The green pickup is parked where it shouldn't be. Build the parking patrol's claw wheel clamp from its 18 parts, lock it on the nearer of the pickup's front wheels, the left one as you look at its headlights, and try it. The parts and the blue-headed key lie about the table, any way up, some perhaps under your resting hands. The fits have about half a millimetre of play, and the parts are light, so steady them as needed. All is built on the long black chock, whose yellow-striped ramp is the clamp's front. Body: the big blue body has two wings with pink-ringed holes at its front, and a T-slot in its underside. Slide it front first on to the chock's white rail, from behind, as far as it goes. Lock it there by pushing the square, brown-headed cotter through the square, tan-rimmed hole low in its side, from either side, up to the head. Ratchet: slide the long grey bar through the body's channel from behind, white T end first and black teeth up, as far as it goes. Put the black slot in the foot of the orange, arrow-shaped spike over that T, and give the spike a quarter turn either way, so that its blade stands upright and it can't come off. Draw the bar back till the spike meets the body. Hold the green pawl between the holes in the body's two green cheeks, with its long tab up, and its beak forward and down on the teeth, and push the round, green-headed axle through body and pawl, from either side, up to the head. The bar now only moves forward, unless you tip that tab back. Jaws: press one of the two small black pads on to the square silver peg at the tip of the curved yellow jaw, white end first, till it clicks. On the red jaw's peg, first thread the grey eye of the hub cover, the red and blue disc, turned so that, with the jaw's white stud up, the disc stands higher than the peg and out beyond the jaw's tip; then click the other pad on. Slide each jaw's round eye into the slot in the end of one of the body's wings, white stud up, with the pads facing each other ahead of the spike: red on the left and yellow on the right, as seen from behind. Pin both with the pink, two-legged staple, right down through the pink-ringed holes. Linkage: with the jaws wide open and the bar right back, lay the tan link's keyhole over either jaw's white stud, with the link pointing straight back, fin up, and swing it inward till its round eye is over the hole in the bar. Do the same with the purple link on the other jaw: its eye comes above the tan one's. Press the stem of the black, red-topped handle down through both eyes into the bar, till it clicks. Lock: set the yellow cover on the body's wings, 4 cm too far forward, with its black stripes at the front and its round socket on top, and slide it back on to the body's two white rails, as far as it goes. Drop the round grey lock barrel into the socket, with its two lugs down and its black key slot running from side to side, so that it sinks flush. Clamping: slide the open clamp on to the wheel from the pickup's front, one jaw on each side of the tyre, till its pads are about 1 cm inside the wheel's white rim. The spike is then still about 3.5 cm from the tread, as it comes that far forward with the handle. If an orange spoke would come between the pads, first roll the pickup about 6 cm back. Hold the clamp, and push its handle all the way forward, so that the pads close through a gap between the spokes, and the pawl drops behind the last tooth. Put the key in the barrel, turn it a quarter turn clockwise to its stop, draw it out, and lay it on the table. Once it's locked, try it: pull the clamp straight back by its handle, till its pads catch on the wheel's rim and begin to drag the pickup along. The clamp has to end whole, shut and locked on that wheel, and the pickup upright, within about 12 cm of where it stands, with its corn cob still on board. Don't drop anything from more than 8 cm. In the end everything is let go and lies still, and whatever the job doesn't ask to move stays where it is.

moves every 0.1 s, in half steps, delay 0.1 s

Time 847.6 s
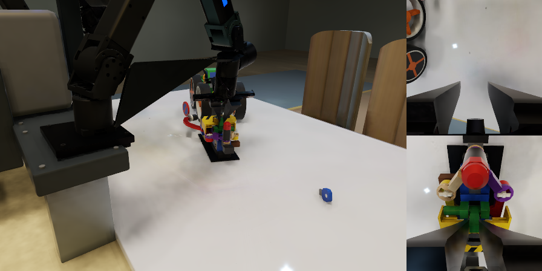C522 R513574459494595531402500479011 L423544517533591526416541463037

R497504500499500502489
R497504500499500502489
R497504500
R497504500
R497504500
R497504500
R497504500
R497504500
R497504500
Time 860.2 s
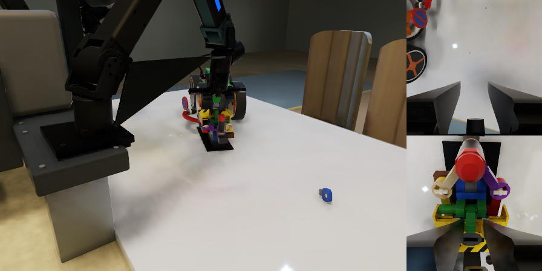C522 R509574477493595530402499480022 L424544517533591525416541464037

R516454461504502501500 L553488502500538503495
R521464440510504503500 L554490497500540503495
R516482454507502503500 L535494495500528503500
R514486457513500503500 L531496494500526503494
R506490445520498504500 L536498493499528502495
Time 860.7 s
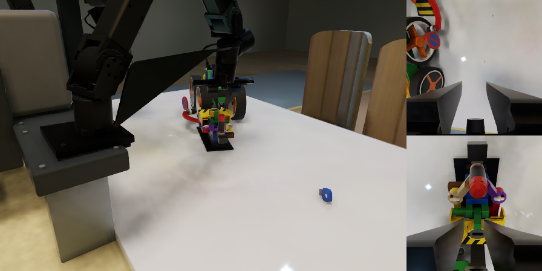C522 R513566468493594535402499482022 L434542518536592517409539487031

R511490442522500505500 L538498495499528502500
R513502459522500502500 L545498492499534502495
R501514470520498501500 L553498492499540502495
R498528490516498500500 L558500488500544500492
R498530512508498499500 L560502487500544500494
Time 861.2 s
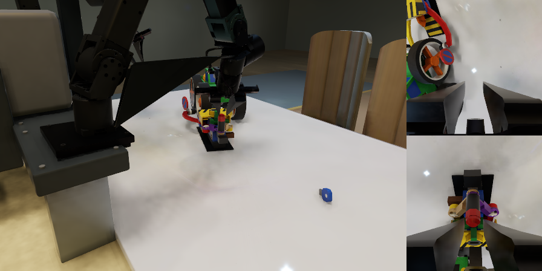C522 R514568456491588547401499483022 L445541517538592508408537510023

R499520517 L559506484500544500493
R497508507 L561506482501544498495
R502498504 L558510480501544498493
L559512478500544497495
L559514475500544497500
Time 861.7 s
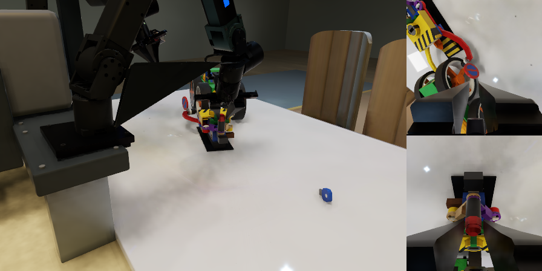C522 R513571458491587549402500482022 L460543514539592496417537542011

L558516473500544497500
L558518470500544497491
L555520467498544496491
L553524466498542496500
L553526463497542495500
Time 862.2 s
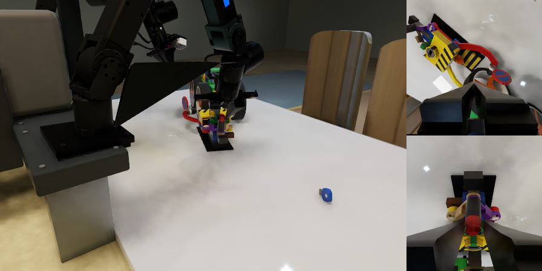C522 R513571458491587549402500482022 L475547509538591484437538567000

L553528460498544493500
L551528456498544493500
L549530455498544493500
L548532454496544492500
L543536450496544492500
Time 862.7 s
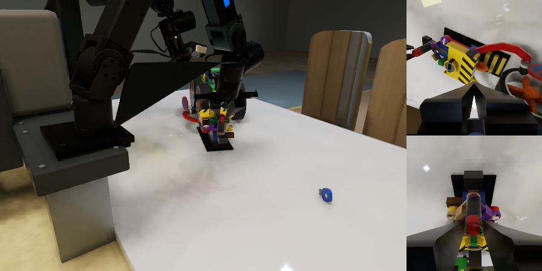C522 R513571458491587549402500482022 L488553500535589472464540584000

L539538449496542492500
L523526465495528496500
L515528471494518498500
L513532477494512498500
L512536476495510496500
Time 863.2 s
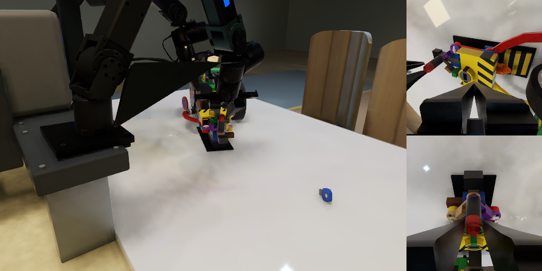C522 R513571458491587549402500482022 L495560493531588464486542590000

L513530477495510496500
L510516485497506497500
L506516487
L506516489
L505522491
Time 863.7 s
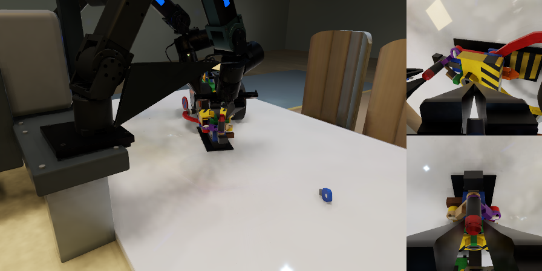C522 R513571458491587549402500482022 L498565490531587462491542590000

L502522491
L503520493
L502520491
L502518491
L501512493
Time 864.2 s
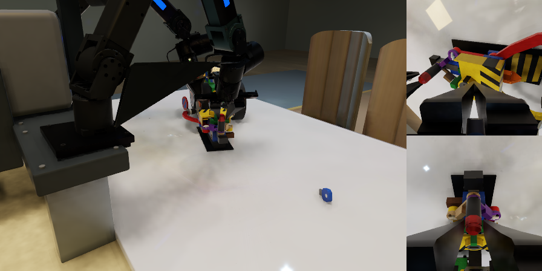C522 R513571458491587549402500482022 L499568489531587462491542590000

L498510496
L500508497
L498508496
L498508496
L498508496
L498508496
L498506496
L497504497
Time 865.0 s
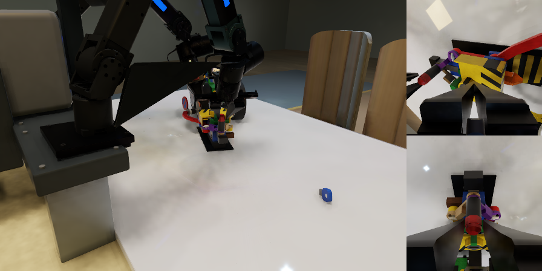C522 R513571458491587549402500482022 L499569488531587462491542590000

hold
hold
hold
hold
hold
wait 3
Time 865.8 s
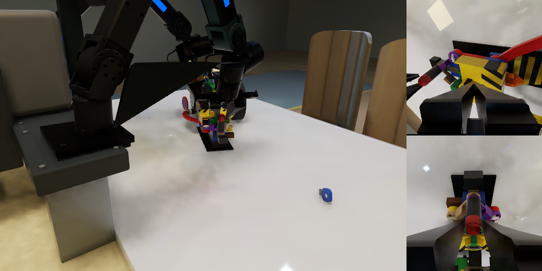C522 R513571458491587549402500482022 L499569488531587461491543590000

L505514494
L510522490
L510522490
L509516495
L508512499
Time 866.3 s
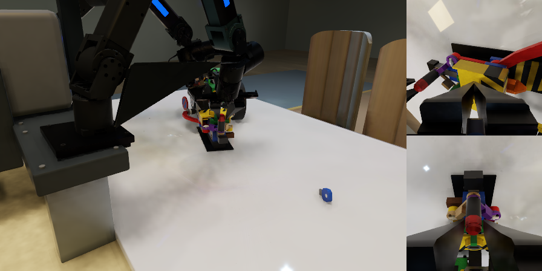C522 R513571458491587549402500482022 L499573486530587461491544590000

L504508501
L504508501
L504512501
L503510500
L502514501
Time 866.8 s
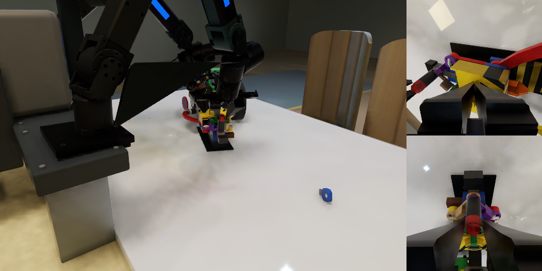C522 R513571458491587549402500482022 L500575486531586460492544589000

L499520504
L497520503
L496520505
L493520505505500504500
L493518505506500505500
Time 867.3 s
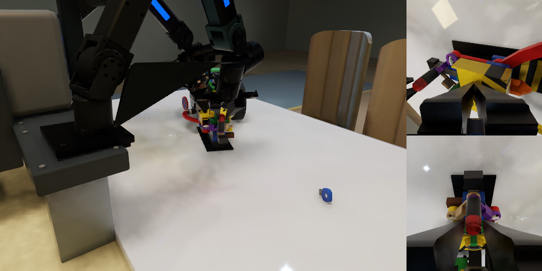C522 R513571458491587549402500482022 L501575485533585458492547588000

L493520505507500503500
L492520507507500503500
L492520507507500503500
L492520507508500506500
L492520507508500506500
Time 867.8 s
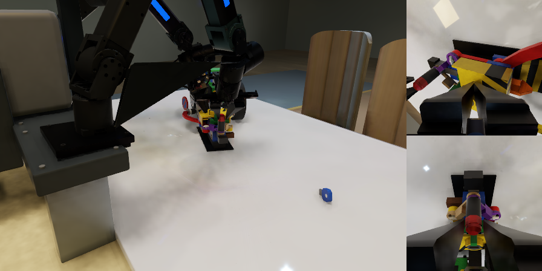C522 R513571458491587549402500482022 L501575485533584457493547588000

L492520507509500505500
L492520507509500505500
L492520507509500505500
L492520507509500505500
L492520507509500505500
R497512503 L492520507509500505500
R499522504503502500500 L492520507509500505500
R498524506 L492518507509500505500
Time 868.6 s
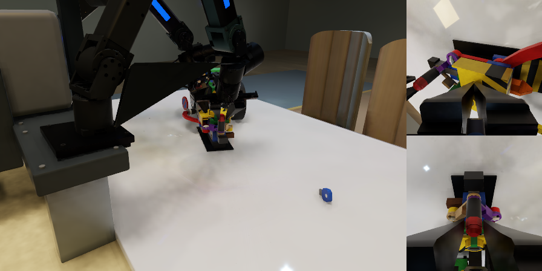C522 R514572458491586550402500482022 L501575485533584457493547588000

R498518506 L492520507509500505500
R497516507 L492520507509500505500
R497514507 L492520507509500505500
R497514507 L492518507509500505500
R498512509 L492518507509500505500
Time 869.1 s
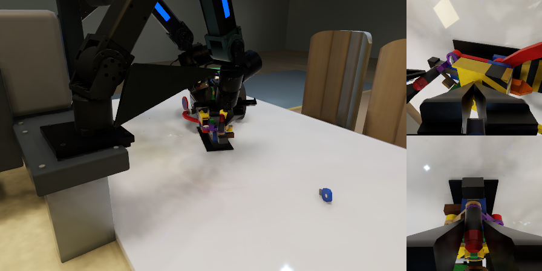C522 R513576459491586550402500483022 L501575485533584457493547588000

R499510507 L492520507509500505500
R499504504 L492520507509500505500
L492520507509500505500
R500500500500502500487 L492518507509500505500
R500500500500502500487 L492520507509500505500
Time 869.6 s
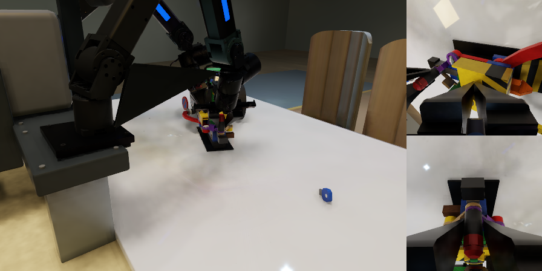C522 R513578460491586551401500483021 L501575485533584457493547588000

R500502500500500500489 L492520507509500505500
R500502500500500500490 L492518507509500505500
R500500500500500500490 L491520508509500505500
L492520507509500505500
L492520507509500505500
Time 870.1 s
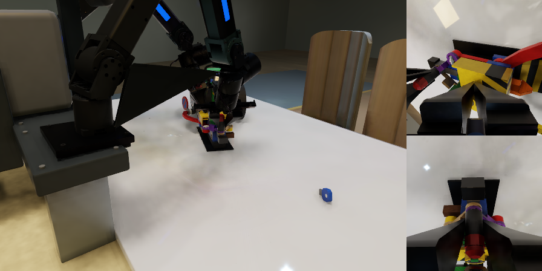C522 R513578460491586551401500483020 L501575485533584457493547588000

L492518507509500505500
L492518507509500505500
L492520507509500505500
L492518507509500505500
L492518507509500505500
L492520507509500505500
L492520507509500505500
L492520507509500505500
L492520507509500505500
L492518507509500505500
L492520507509500505500
R498500509 L492520507509500505500
R496500517 L491518508509500505500
R495500522 L492520507509500505500
R494500523 L492520507509500505500
R495500522 L491520508509500505500
R495500522 L492520507509500505500
